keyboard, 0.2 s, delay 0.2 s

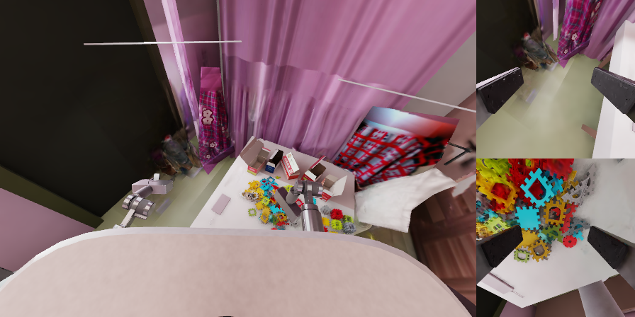R 270 926 337, 1 100 -1, 45 -1 -89, 94. L -416 826 504, 2 66 75, 100 0 -2, 94. Base. Camera 1037, 1 78 63, 100 -2 0

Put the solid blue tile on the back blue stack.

B 10 1 0.7
